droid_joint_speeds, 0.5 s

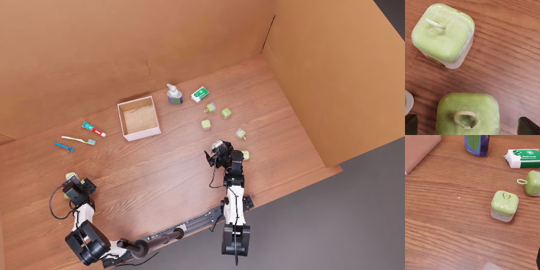R joints -25 53 20 0 -35 -23, 292 -287 161, 87 20 -45, 25 -97 5, 87. L joints 20 98 42 6 -1 -1, 377 386 57, 61 22 -76, 35 -94 1, 65. Camera 3 -113 1429, 28 -11 -95, -37 -93 0

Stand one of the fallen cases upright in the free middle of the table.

[-0.05, 0.50, 0.45, -0.41, -0.17, -0.32, 0.05, -0.01, -0.12, -0.05, -0.13, 0.00, -0.01, 0.28]
